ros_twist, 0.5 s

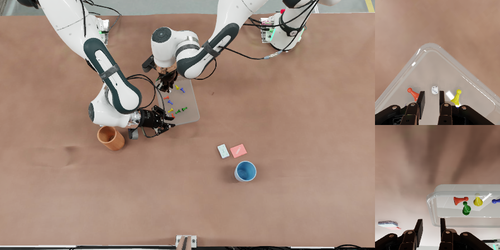R 489 -58 60, -13 74 -66, -98 -20 -2, 30. L 307 -75 43, 3 -2 -100, -79 61 -4, 25. Camera 866 32 1037, -35 -2 -94, 0 100 -2

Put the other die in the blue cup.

right_twist: {linear: {x: -0.002, y: 0.000, z: -0.027}, angular: {x: -0.02, y: 0.01, z: 0.01}}
right_gripper: {position: 0.030}
left_twist: {linear: {x: -0.003, y: -0.002, z: 0.000}, angular: {x: -0.01, y: 0.00, z: 0.08}}
left_gripper: {position: 0.026}
